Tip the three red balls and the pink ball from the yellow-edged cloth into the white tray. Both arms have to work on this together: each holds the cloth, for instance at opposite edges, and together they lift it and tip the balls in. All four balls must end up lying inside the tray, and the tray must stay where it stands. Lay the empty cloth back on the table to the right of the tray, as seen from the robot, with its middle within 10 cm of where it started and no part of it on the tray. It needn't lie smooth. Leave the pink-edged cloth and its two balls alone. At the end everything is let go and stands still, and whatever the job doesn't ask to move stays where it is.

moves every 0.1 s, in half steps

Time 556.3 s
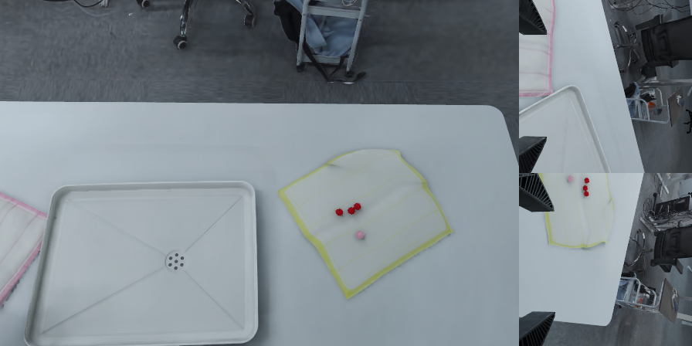C563 R610657308471556577593500536108e579650197 L393658309531557576592502461109e410643189

L516502503
L530504506
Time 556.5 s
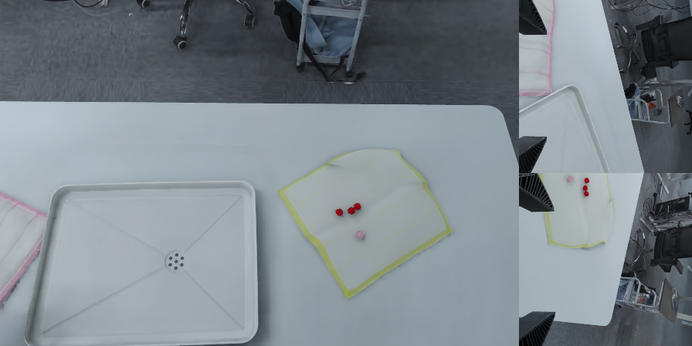C563 R610657308471556577593500536108e579650197 L395658309530557576592502462109e411644189

R498502504500500500492 L555506510502502498492
R495504508500500500492e517492489 L569508513502500498491
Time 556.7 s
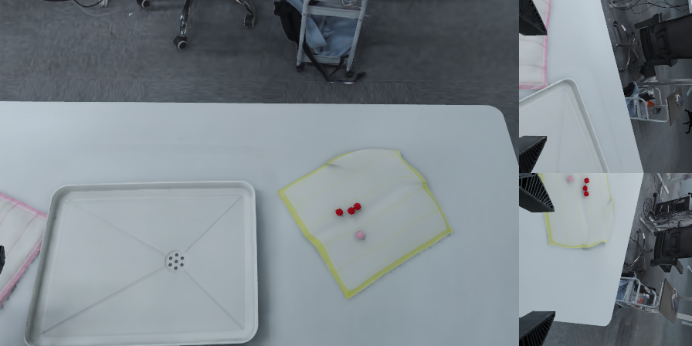C563 R610657308471556578593500536106e580650197 L400659310530556577592502462106e413645189

R493504512500500500493e521490485 L571508513502500498493
R491510509498498500490 L573506513502502498490
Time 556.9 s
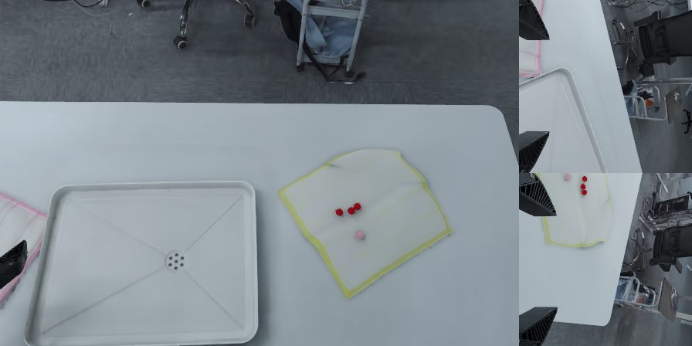C563 R610657309471556577594500535100e581649196 L407660311530556577593502462100e416646189

R487510513500498500492 L575506511504502498493e521506491
R489510517500498500494 L579506511504502498494e521504489
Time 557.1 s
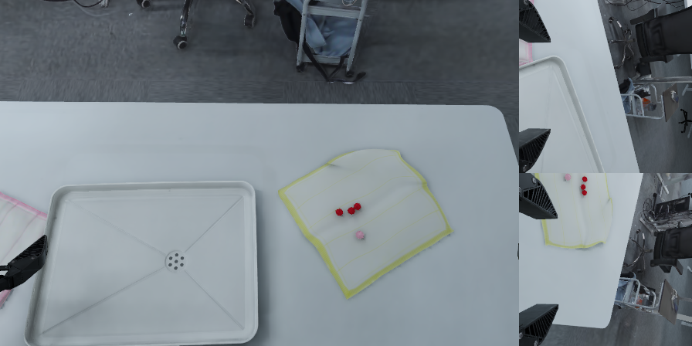C563 R609658311470556577593500536095e582649196 L414660313530554578593503462096e418647188

R491506513e516494497 L556508506
R491506515500498500493e518492497 L556506506502500498493
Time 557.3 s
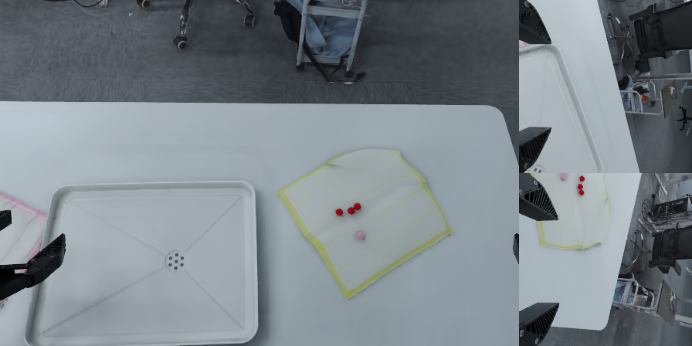C563 R608658313470556577593500536093e583649196 L419661314531554579593503462094e420647188

R487514517498498500494 L564506508504496496494
R482516523498498500495 L582508507502498494495
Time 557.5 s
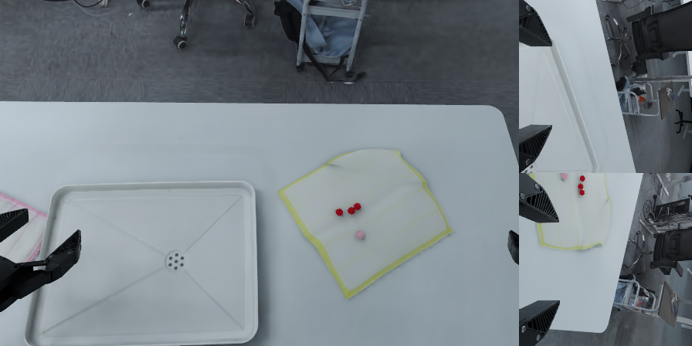C563 R606660314469556577593500537089e584649197 L426662315530552580593502464089e424648187

R489508517 L558506504e505498492
R489508519500498500494 L558504506502498498493e503498490
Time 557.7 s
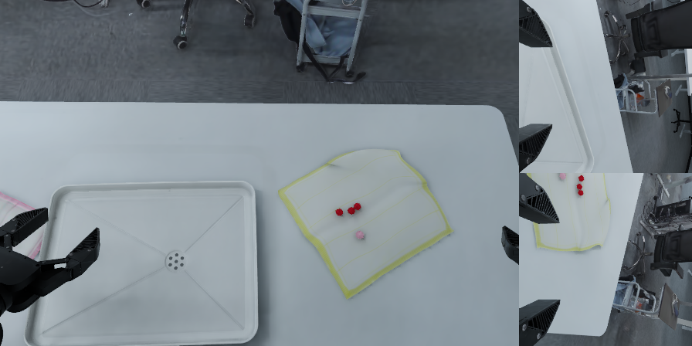C563 R605661316469556577593500538088e584649198 L431662315529551581594501465088e425649187

R486514525500500500494e514496505 L562508506502494498494
R480516531500498500495e516494507 L584508504502496494495
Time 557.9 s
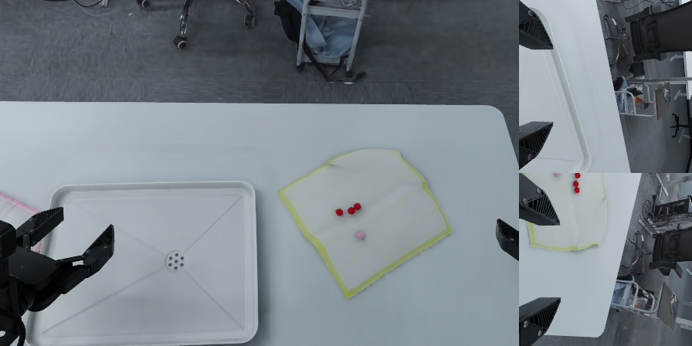C563 R604662319469556577593500537084e585649199 L438663316527550582595501468084e428649186

R485514517 L560504502
R485514521500498500493 L560506502502496496493e508500495
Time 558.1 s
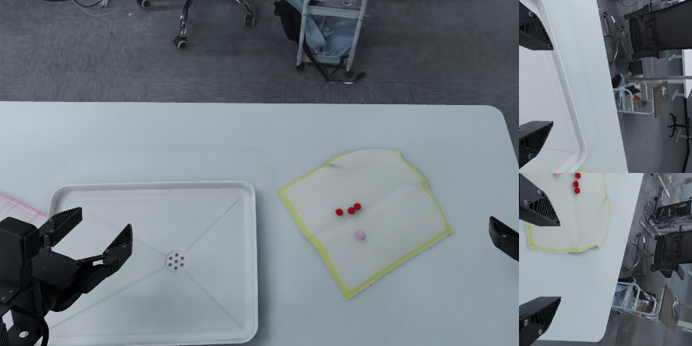C563 R602663321468556576592500538083e586648199 L443663317527549583595500469082e430649186

R482516531500498500493 L564508506502490496494e512500495
R476520534500498500495 L582510503500492496495
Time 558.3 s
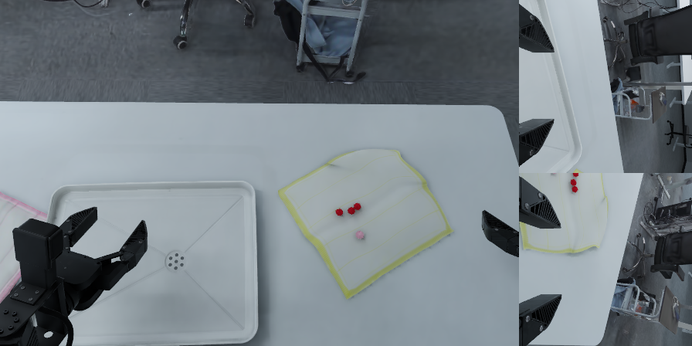C563 R601665324468556576592500539078e586649201 L449664317523549584596500473078e432650185

R484512525e511496509 L560504502
R482514523500498502494e514496507 L562502504500496494493
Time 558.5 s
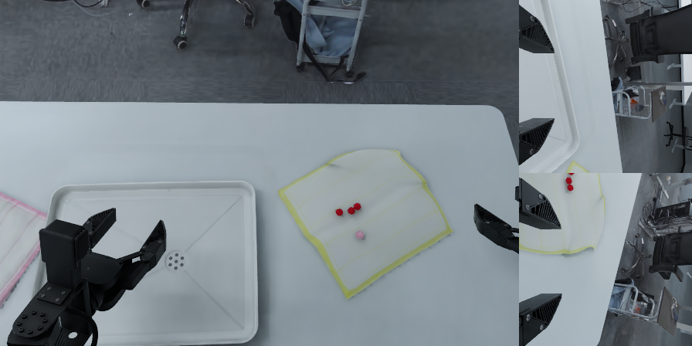C563 R599666326468556576592500539077e586649202 L455665318522549585597499475077e435650185

R482522527498498500494 L564506506500490496494e520506507
R476524534500498500495 L584510506500490494495e519506509
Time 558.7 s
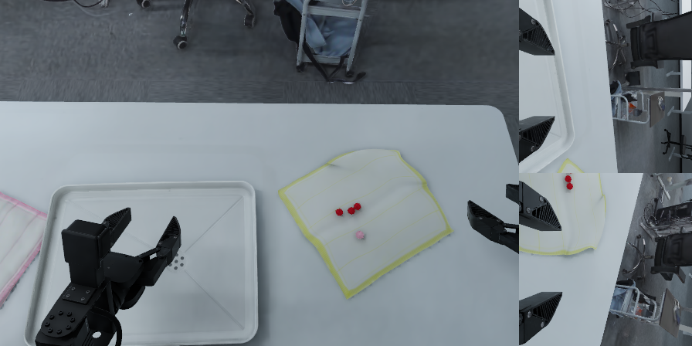C563 R597668329467556576592500539073e587649204 L461666318518548586598498480073e437651186

R482514525 L558508504
R482516525500498500493 L562508502498494496493
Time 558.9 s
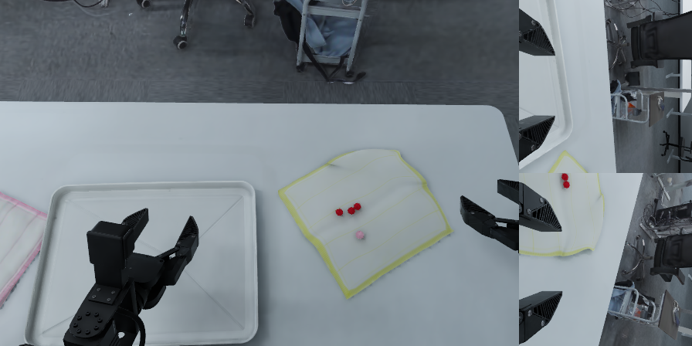C563 R596670332467556576592500540071e586649206 L466667319517548586598497482071e440651187

R480522531500498500493 L564508506498488496493
R476524534500496500494e507498522 L586510506496490494495e535508520
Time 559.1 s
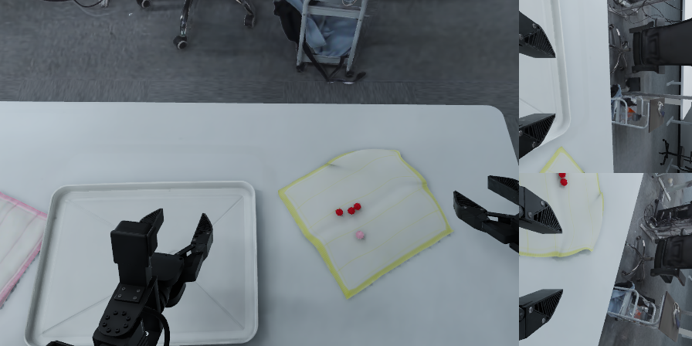C563 R593672335466556576591500541067e586649208 L473668319513549586599495488067e444652188

R484516525e511496513 L560508504498492496500e505508520
R486516523500498500493 L558506504498494498493
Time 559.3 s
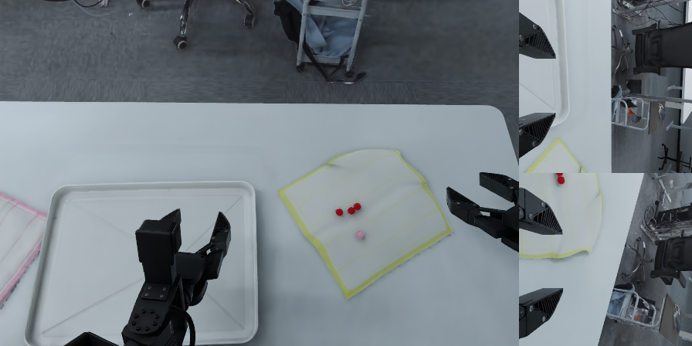C563 R592674337466556575591500541065e587649209 L478668320511549586599494491065e446652190

R482522529500498500493 L564512504496488498493
R476526532500498502495 L582514505494488494494
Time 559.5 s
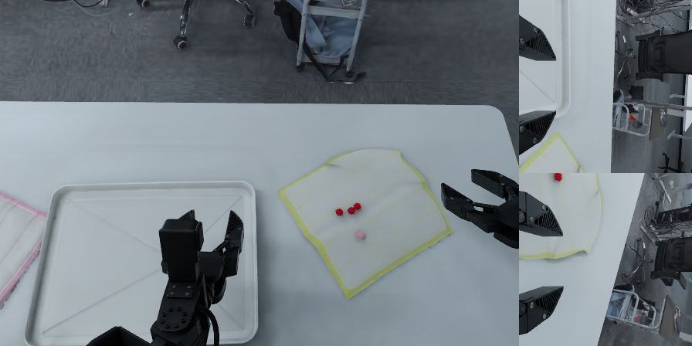C563 R590676340465556575591500542061e587649211 L485670320506551586600493497061e449653192

R482518523 L558510504496494496500
R487518521500498500492 L556508506496492498492
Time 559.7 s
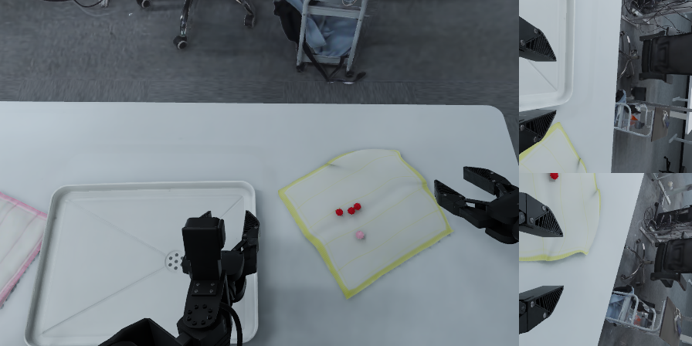C563 R589678342465556575591501542059e586649213 L490671320504552585600492500059e450654196

R486522525500498500492e509496517 L564514506494486498492e498510556
R484526527500498500494e509496519 L580518505494488496494
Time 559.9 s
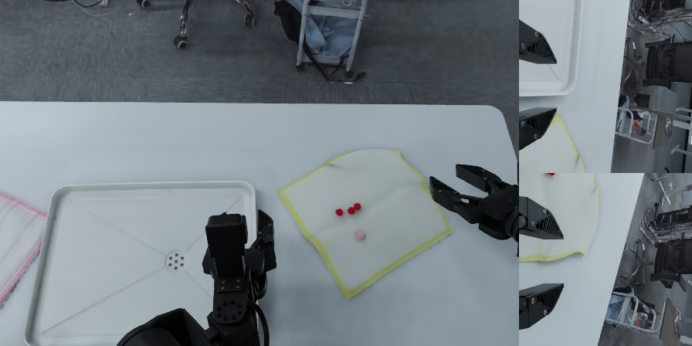C563 R588680345464556575590501543054e587649214 L496673321500554584599491506054e450655201

R489518517 L554512506498494498500
R489518515500498500491 L556514504496494498491e500504554
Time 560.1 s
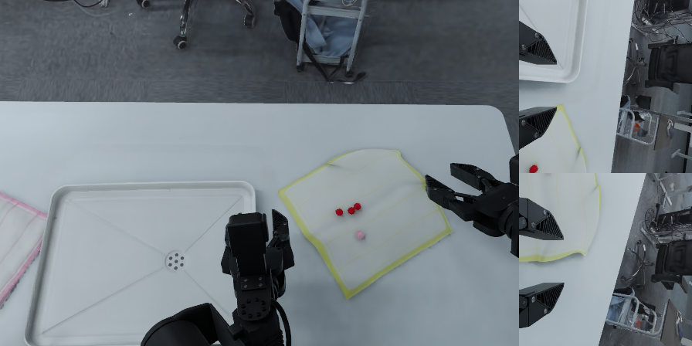C563 R587682346464556575590500543052e587649216 L502674321498555583599489509052e451655206

R491520519500498500491 L562522504492486497492e499504578
R489524521500498500493 L574526507492488497494
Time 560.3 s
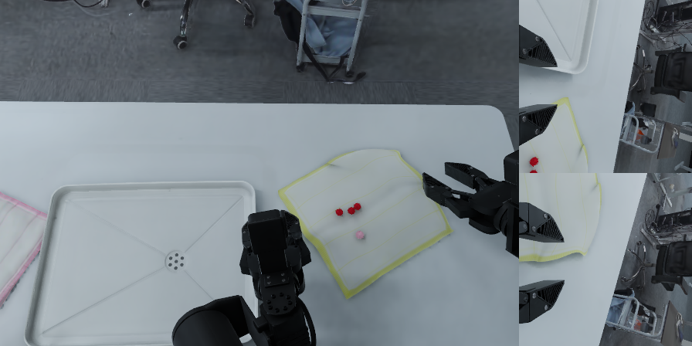C563 R586684348463556574590500544046e587649217 L508677321494558581598488516046e451656213

R491516515 L554516508496494498500
R493514510 L544518505496494498500e504494556
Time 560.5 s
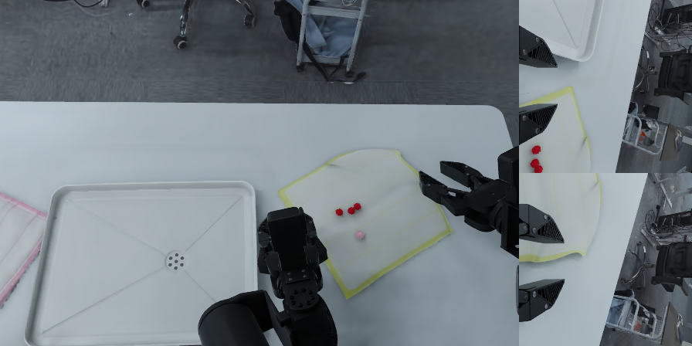C563 R585686350463556574590500544045e586649218 L513679322493560580597487519045e452655219

R497514508500498500500e510496507 L540526503494492498500e502492562
R497514508e512494507 L540528505496494500500
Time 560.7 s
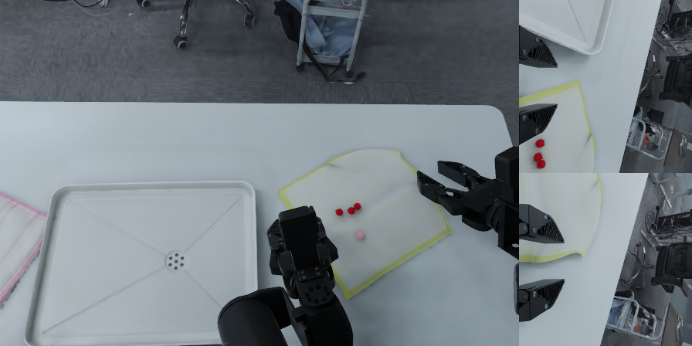C563 R585687350462556574589501545045e587649219 L517682322491562578597487522045e452654225

R500510506 L532522504498496500500
R496506504 L528516502498496500500
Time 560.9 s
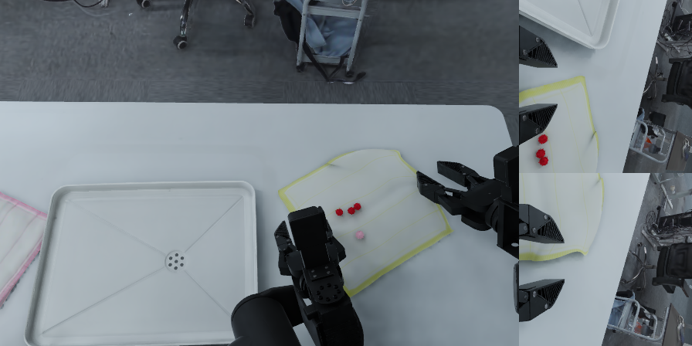C563 R585688351462556574589500545045e587648219 L520684322489563577596487524045e453654229

R498504504 L520510501
R498504504 L514510503
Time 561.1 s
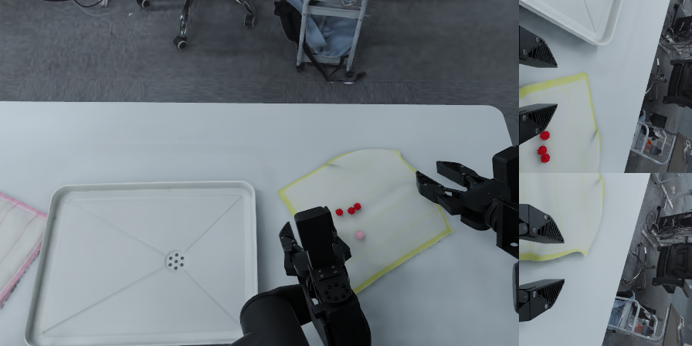C563 R585688351462556574589500545045e587648220 L521685322489563577596487525045e453653232

L508512501500500500500
L508512501
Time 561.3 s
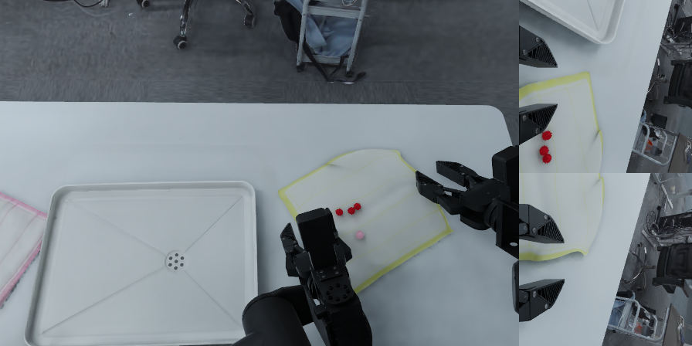C563 R585688351462556574589500545045e587648220 L522687322489563577596487525045e453652233

L508510501
R498502502 L506510500
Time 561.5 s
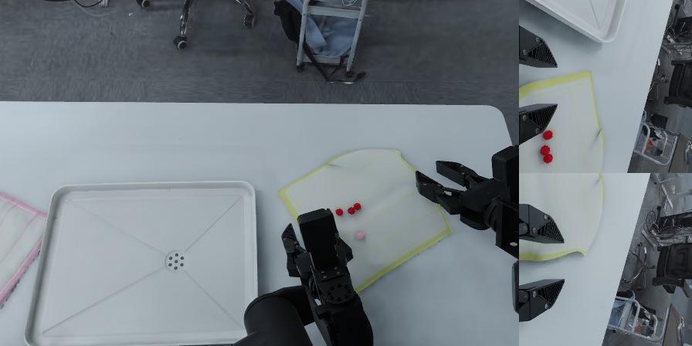C563 R584689351462556574589500545045e587648220 L522688322488563577596487525045e453652234

L506510500498500500500
L506508500
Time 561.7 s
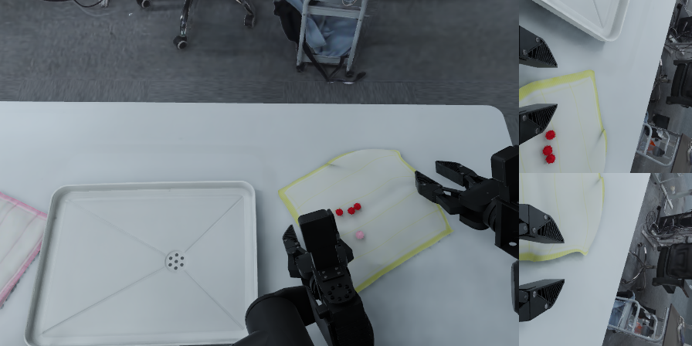C563 R584689351462556574589500545045e587648220 L523689322489564576596487525045e453652235

Re510496501 L504504502
Re510496501 L502504500
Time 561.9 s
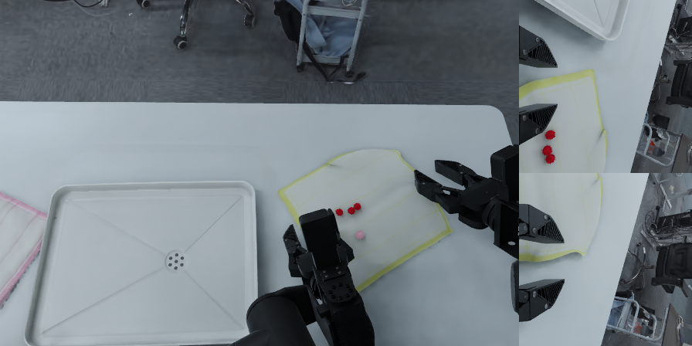C563 R584688352462555574589500545045e588648220 L523689322488564576596487526045e453652236

R504502498
R502504498
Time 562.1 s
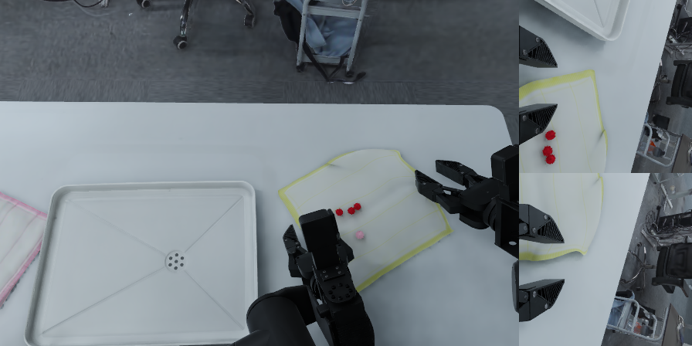C563 R584689352462556574589500545045e588648220 L523689322488564576596487526045e453652236

hold
hold
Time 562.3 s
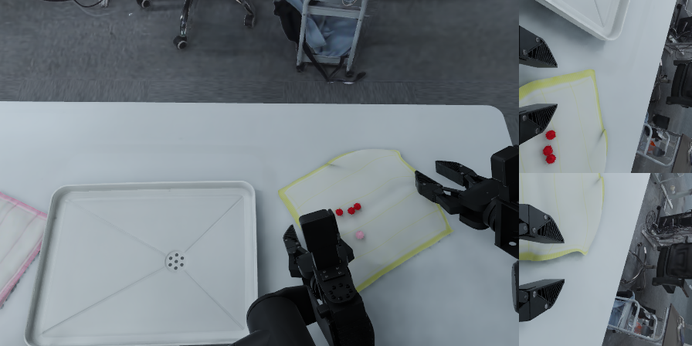C563 R584689351462556574589500545045e588648220 L523689322488564576596487526045e453652236

hold
hold
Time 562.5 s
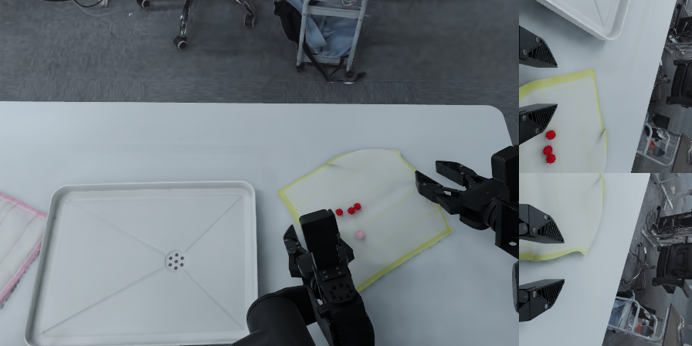C563 R584689351462556574589500545045e588648220 L523689322488564576596487525045e453652236

hold
hold
R498504498500498500494 L502502500500498498493
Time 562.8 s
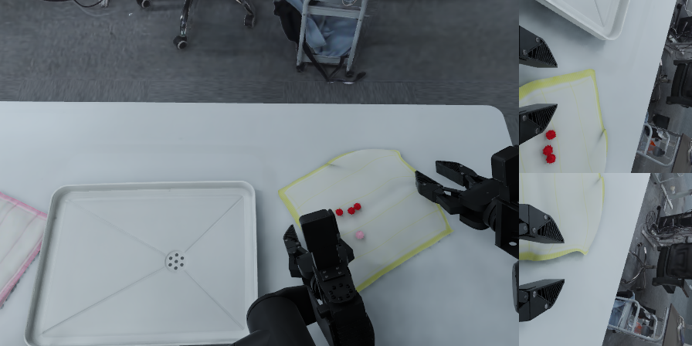C563 R584689351462556574589500545044e589648220 L523689322489564576596487526045e453652236

R496506498500498500494 L502504500500498498493
R494510498498500500495 L502506500500500500495
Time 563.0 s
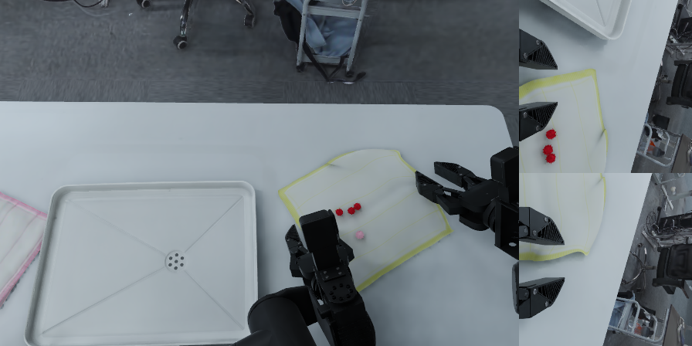C563 R584690351462556574589500546040e589648220 L523690322488564576596486526040e453652236

R494508498 L502506500
R494508498500500500493 L502506500500500500493
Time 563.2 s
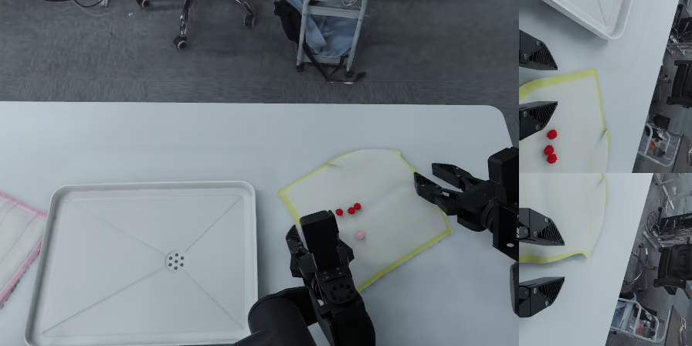C563 R584690351462556574589500546039e588648219 L523690322489564576596486526039e454651236

R496508498500500500493 L502506502500500500493
R496512498500500500495 L502508502500500500494
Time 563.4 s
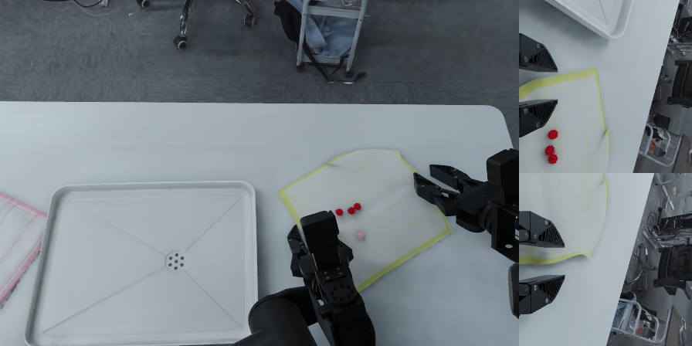C563 R583691351462556574589500546034e588648219 L524691323489564576596486526034e454651237

R496508500 L502506500
R496510500 L500508500
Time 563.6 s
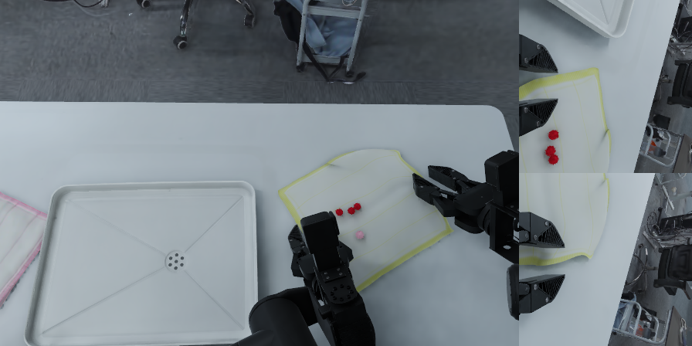C563 R583692351462556574589500546033e588648219 L524692323489564576596487526033e454651237

R498510500 L500508500
R500512500 L498510500
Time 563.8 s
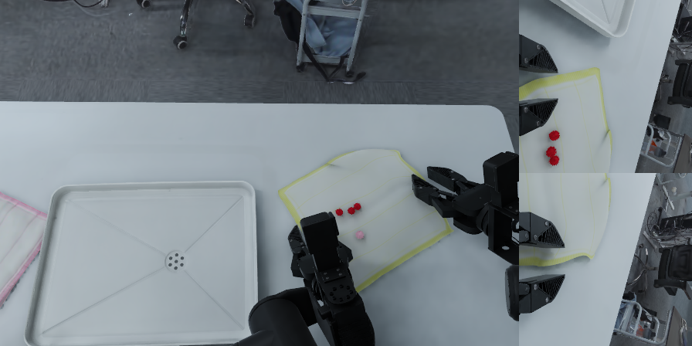C563 R583693351462556574589500546033e588648219 L524693323489564576596486526033e454651237

R500508500 L500508500
R500508500 L500508500
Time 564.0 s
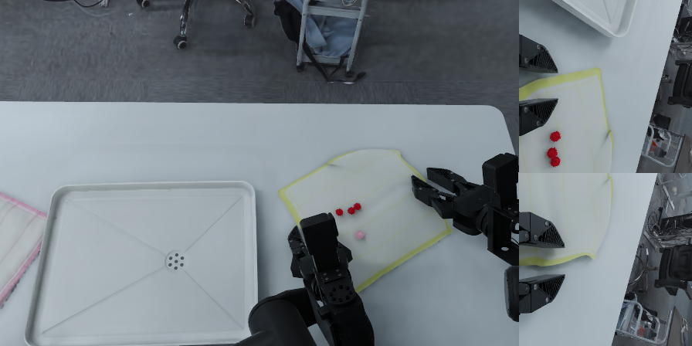C563 R583694351462556574589500546033e588648219 L524693323489564576596487526033e454651237

R498508500 L500510500
R498510500 L500510500
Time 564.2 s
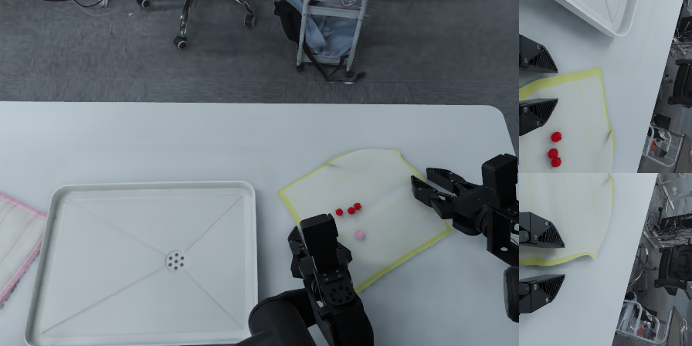C563 R583694351462556574589500546033e587648219 L524694323489564576596486526033e454651237

R498508500 L500508500
R500500500 L500500500
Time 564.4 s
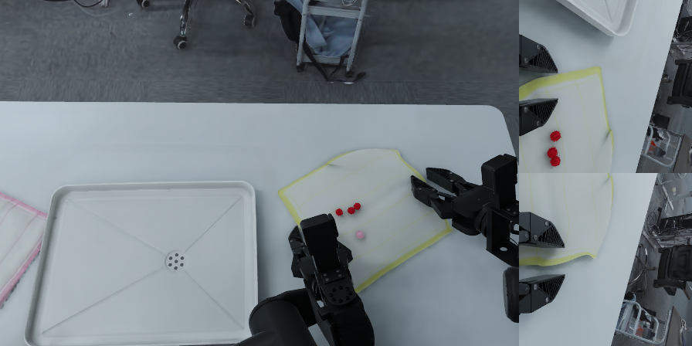C563 R583694351462555574589500546033e587648219 L524694323489563576596486526033e454651237

hold
hold
